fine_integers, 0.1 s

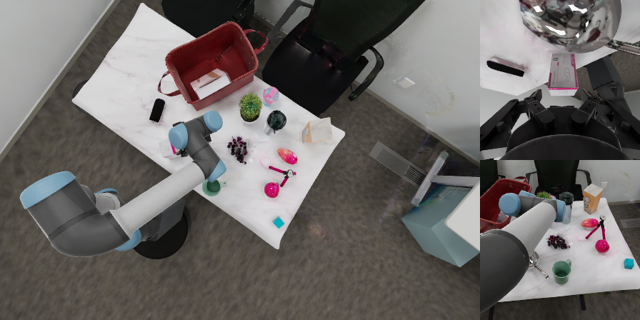R 97 420 147, -62 -34 -71, 48 -88 0, 85. Camera 401 364 1154, 0 4 -100, 98 21 1
9735,41961,14683,26535,6747,-11007,8489

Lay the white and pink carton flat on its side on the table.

8150,40544,12356,26501,6849,-11044,8488
